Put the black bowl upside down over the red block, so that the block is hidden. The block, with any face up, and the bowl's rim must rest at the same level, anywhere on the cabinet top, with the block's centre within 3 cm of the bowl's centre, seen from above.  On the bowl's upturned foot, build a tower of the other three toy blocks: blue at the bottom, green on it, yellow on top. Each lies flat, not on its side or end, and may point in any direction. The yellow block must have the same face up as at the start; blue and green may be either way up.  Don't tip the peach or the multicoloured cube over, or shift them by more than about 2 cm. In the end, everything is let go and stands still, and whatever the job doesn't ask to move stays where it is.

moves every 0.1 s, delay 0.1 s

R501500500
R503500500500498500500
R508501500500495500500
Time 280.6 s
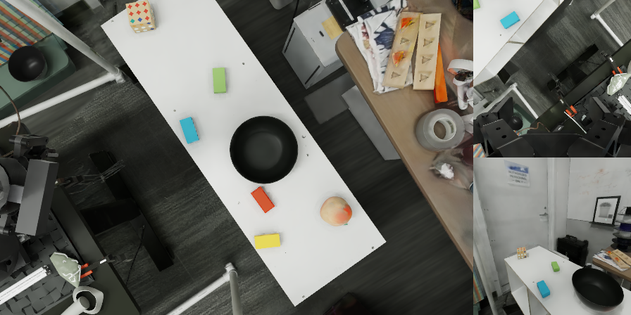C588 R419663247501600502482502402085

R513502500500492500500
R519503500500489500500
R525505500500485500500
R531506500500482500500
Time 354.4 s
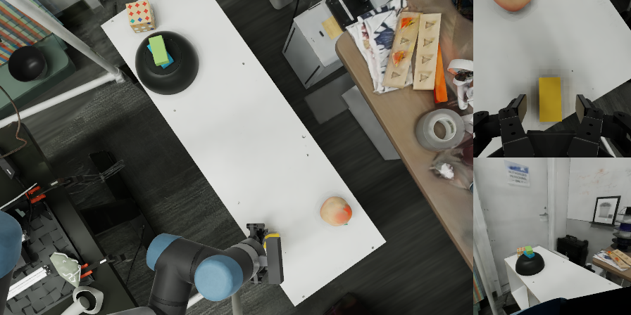C588 R515745206537593503508500400056

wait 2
R500506501
R501512501500499499500
R501516501
R501518501500498499500
R501518501
R501518501
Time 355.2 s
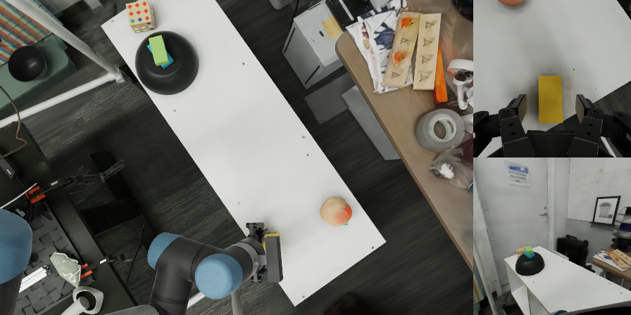C588 R515748206537593503509500400056

R501516501
R501515500
R502513500500498500500
R502511500
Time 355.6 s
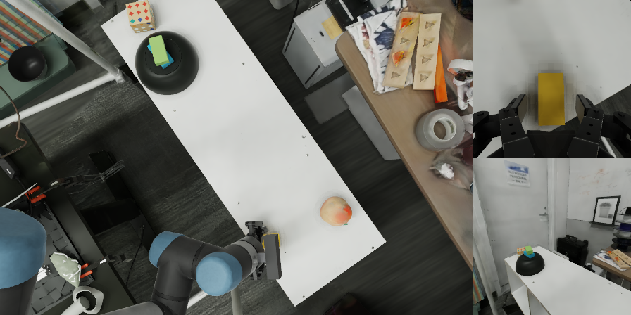C588 R515753207537593504510500400056

R502510500
R503507500
R503504500
R503501500
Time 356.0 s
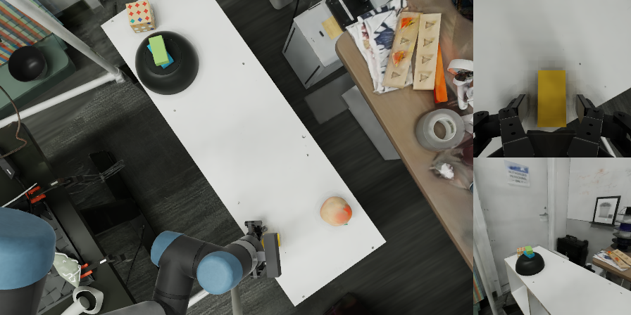C588 R515756207536593504511500401056

R503499500
R503498500
R503496500500500499460
R502496500500500499460
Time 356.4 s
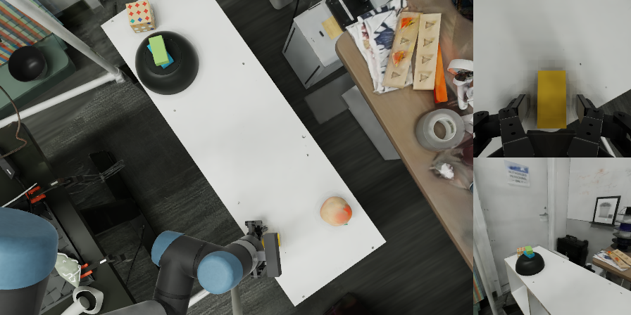C588 R515756207537593504511500401056

R501495500500500499460
R501494500
R501493500500500500460
R500492500500500500470
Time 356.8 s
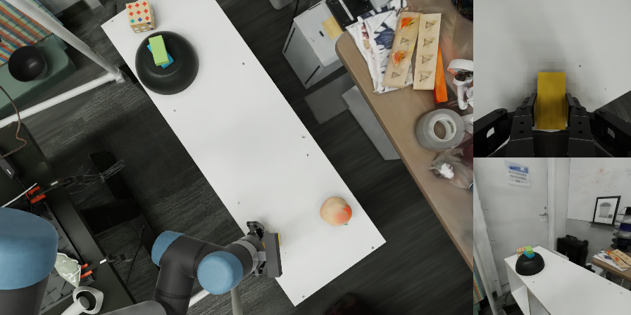C588 R516755207537593504511500401029

R500488500500500500471
R500483500500500500471
R500485500
R500488500
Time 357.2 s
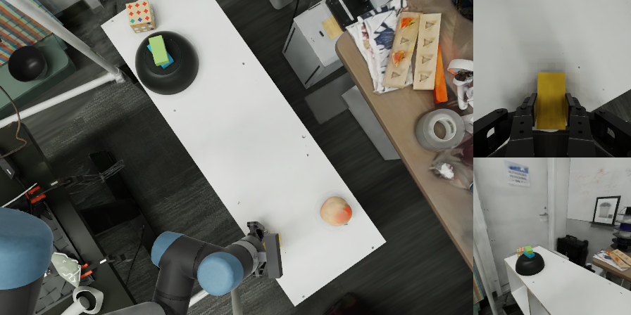C588 R516753207537593504511500401029

R499492500
R499495500
R499497500
hold
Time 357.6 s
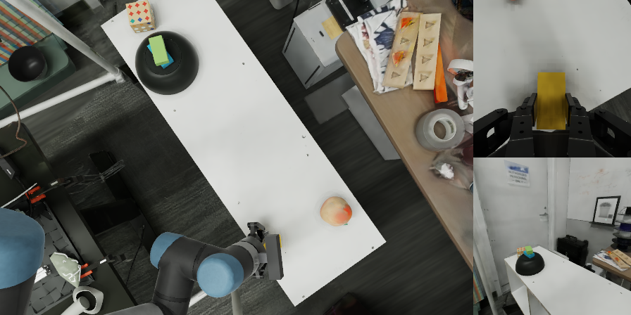C588 R516751207537593504511500401029

hold
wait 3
R499499509500498500490
R497492536500494500490
R490482575500487500490
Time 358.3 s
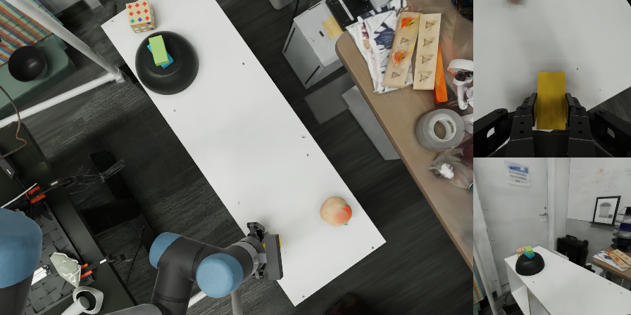C588 R516751207537593505512500401029

R479471621500479500490
R480474608500481500490
R464466639500475500490
R469474607500481500490
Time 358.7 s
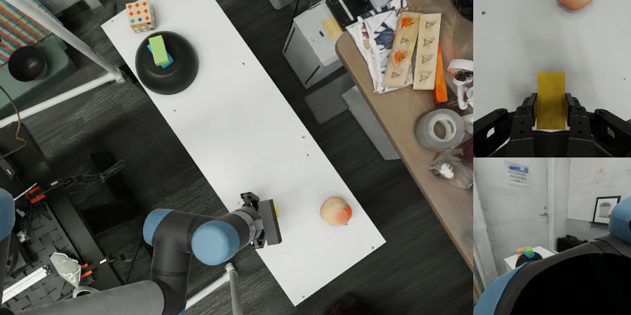C588 R512745232536593510527500404029

R449466636500474500490
R458473605500480500490
R434465634500474500490
R445473604500480500490
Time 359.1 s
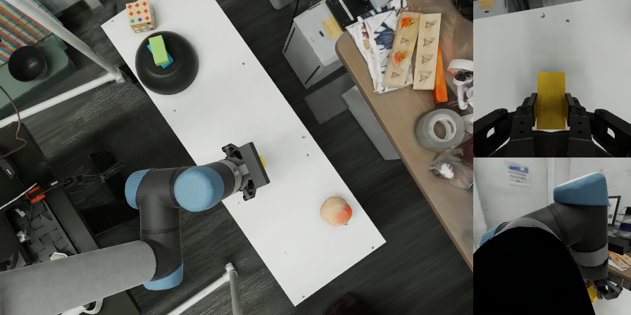C588 R503738258534593516542500409029

R420466628500474500490
R435474597500480500490
R411468614500474500490
R429475585500480500490
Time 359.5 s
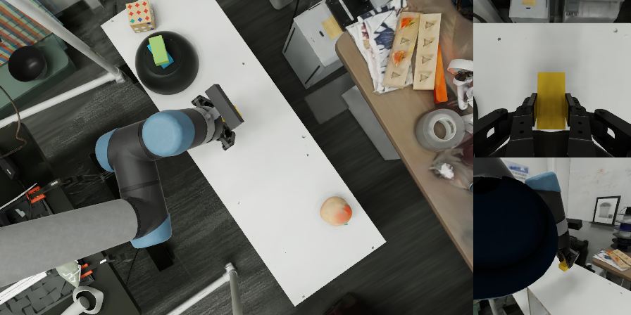C588 R486730289530593523560500420029

R409471596500476500490
R429478571500482500490
R416475575500480500490
R415476569500481500490
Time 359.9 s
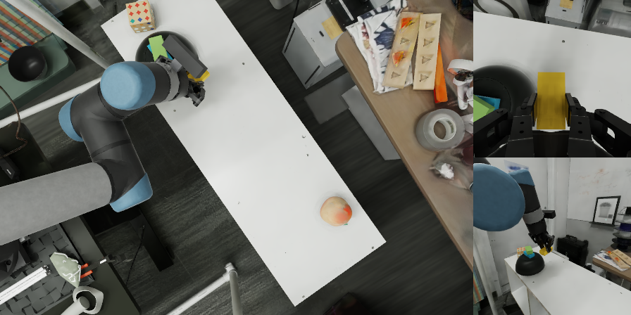C588 R469725307526593527572500431029

R425479558500483500490
R444485541500488500490
R465491525500492500490
R480495513500496500490
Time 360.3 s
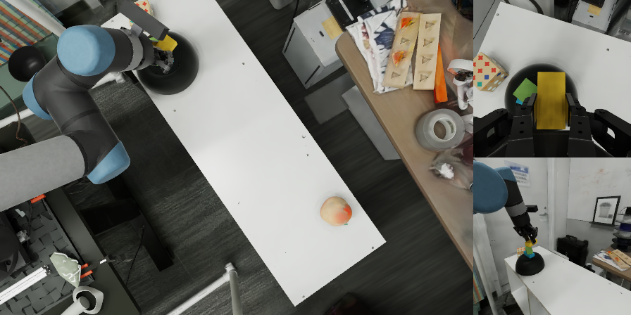C588 R451720322522593531581500442029

R490498507
R495499504
R497499502
R498500501
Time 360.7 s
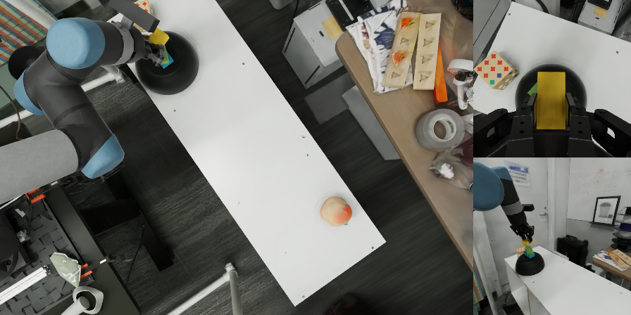C588 R449719324521593531582500443029

hold
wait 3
R501506500
R501512500
R501518500
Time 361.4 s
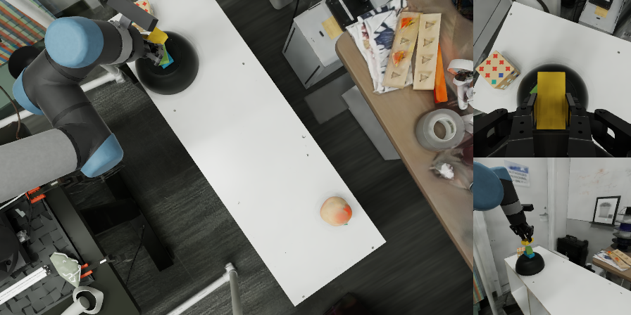C588 R448719324521593531582500443029

R501518500
R500517500
R500515499
R500512499
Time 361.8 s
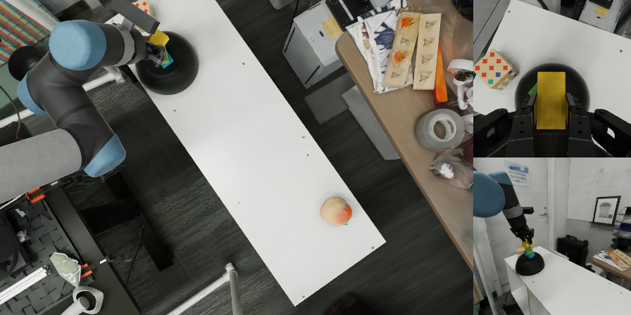C588 R448723324521593531582500443029

R500511499
R500509500
R501507500
R501506500500500500524
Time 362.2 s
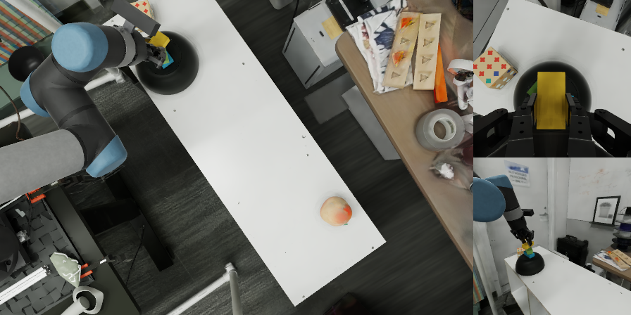C588 R448725324521593531582500443029

R500505500500500500524
R500498500500500500540
R500491499500500500540
R500485499500500500536
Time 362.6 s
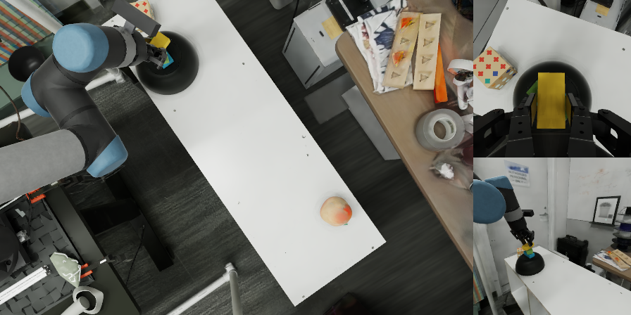C588 R448725324521593531582500443049

R500480500500500500521
R501476500500500500508
R502476501
R502475501
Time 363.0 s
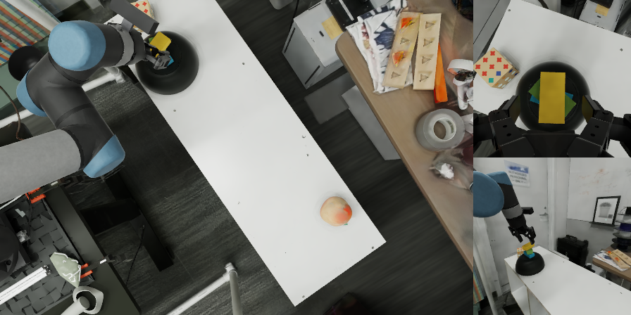C588 R448722324521593531582500443070

R502474501
R502473501
R502472501
R502472501
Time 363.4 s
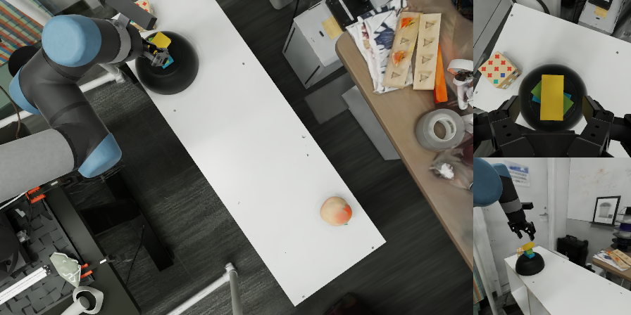C588 R448716324521593531582500443070

R502473501
R502476501
R502479501
R502484501
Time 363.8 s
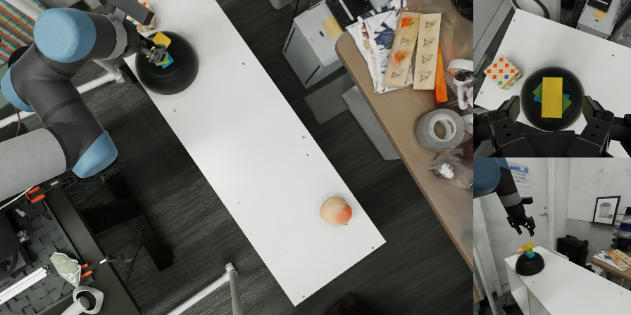C588 R448711324521593531582500443070

R502489500
R502492500
R502495500
R502496501
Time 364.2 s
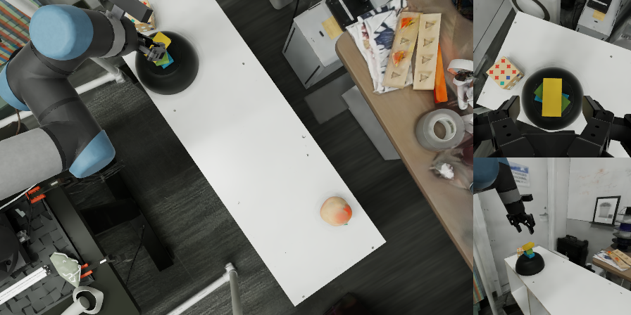C588 R448708324521593531582500443070

R502496501
R502497501
R501498500
R501499500
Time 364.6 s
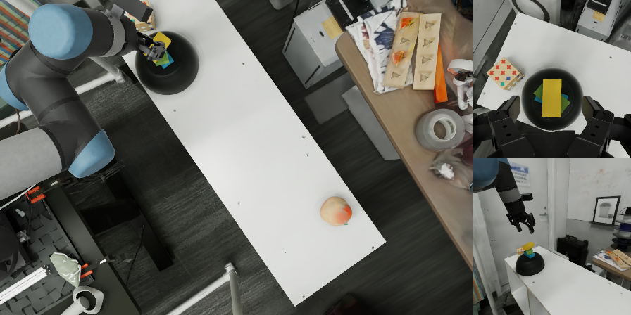C588 R448708324521593531582500443070

hold
hold
hold
hold
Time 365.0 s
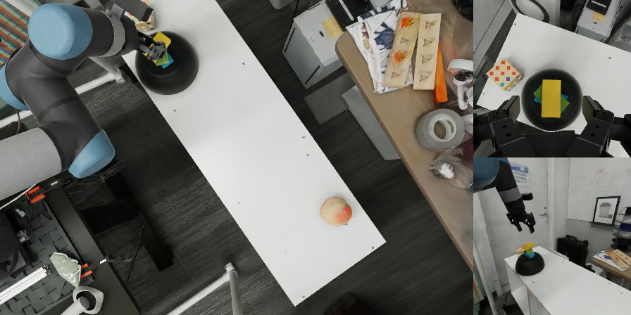C588 R449707324521593531582500443070

hold
hold
hold
hold
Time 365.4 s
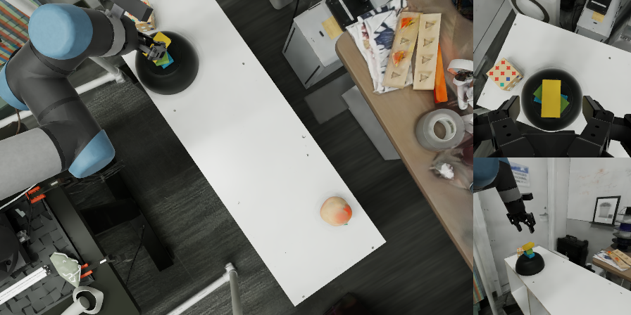C588 R449707324521593531582500443070

hold
hold
hold
hold
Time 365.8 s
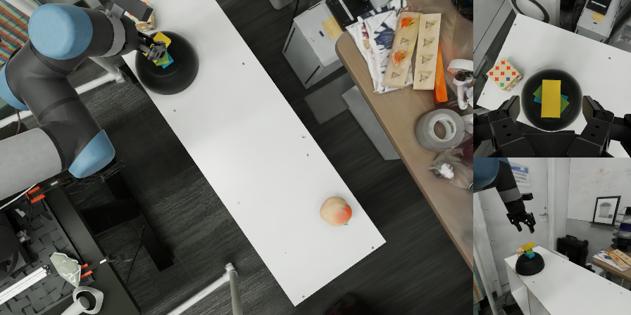C588 R449707324521593531582500443070

done
